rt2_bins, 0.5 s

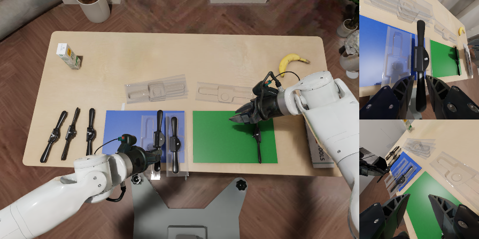R 538 -132 130, -3 70 -72, 71 -49 -50, 42. L 401 129 105, 39 -46 -80, 3 -86 51, 24. Camera 293 32 854, 29 3 -96, 7 -100 -1

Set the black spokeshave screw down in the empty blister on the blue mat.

0 146 115 114 72 96 168 120 125 151 118 195 135 132 255
